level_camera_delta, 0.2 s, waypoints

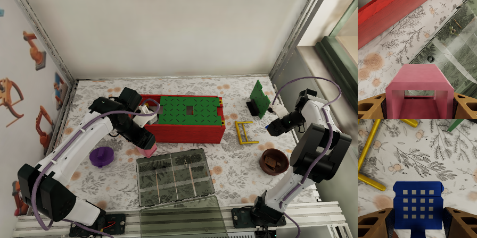R 436 794 465, -17 96 21, 85 4 52, 46. L -121 693 350, 34 94 5, 78 -25 -57, 54. Camera 879, 1 84 54, 100 -1 0

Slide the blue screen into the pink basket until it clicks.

R464457493496508497455 L500500500500500500459
